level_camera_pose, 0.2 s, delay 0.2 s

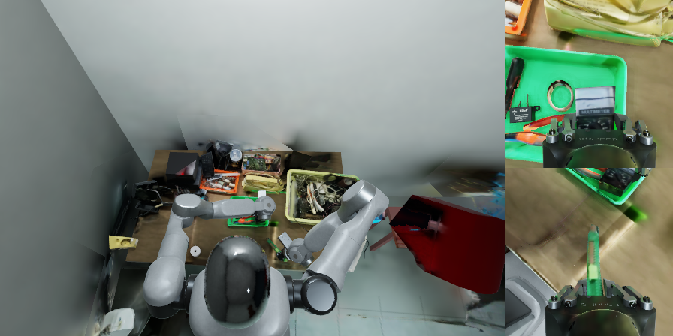R 161 1413 337, -16 96 21, 79 0 62, 26. L 67 1453 554, -2 97 26, 100 0 6, 59. Camera 1475, 1 86 50, 100 -2 0
R540853334484596521579500562026 L517863389498597526600500506059

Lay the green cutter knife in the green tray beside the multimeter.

R540853334484596521579500562013 L517863388498597526600500506045
